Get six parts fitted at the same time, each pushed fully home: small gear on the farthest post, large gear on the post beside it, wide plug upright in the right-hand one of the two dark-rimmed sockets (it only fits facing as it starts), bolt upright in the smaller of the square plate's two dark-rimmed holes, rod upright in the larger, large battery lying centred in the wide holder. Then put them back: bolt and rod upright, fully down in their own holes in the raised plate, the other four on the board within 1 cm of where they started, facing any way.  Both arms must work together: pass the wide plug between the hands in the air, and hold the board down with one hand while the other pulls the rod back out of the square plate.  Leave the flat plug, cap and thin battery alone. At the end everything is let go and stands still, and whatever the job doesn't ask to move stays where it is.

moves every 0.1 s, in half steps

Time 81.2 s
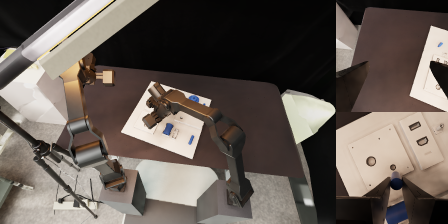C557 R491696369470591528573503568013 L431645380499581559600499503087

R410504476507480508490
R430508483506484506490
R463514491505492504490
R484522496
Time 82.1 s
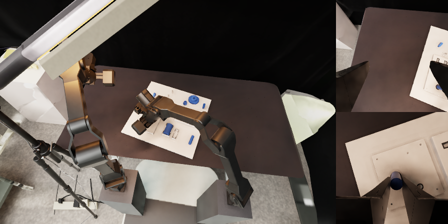C557 R479700366464589528566503575013 L431645380499581559600499503087

R500506500500500488490
R500506500499500491490
R501508497
R503506501
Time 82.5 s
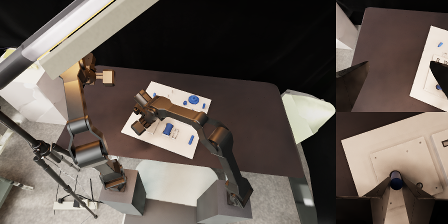C557 R479701366469591528566500575013 L431645380499581559600499503087

R505504497
R505500497
R506502494
R502504499494500494490
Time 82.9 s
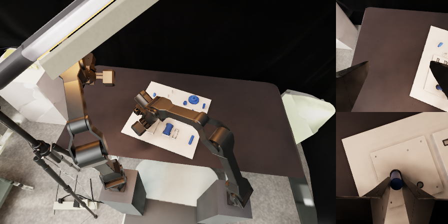C557 R479701366468591528566500575013 L431645380499581559600499503087

R497502502488500486490
R497502502487500485490
R498504504489500485490
R498508504488500484490
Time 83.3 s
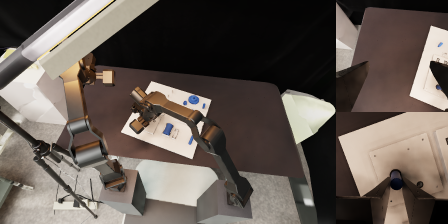C557 R479702366478595520566500575013 L431645380499581559600499503087

R497508502487500485490
R499506503492500491490
R500504500
R500508500
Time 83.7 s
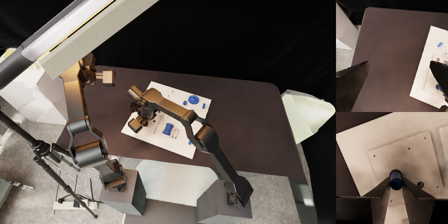C557 R478702367483597516566500575013 L431645380499581559600499503087

R500510500
R500510500
R500506500
hold
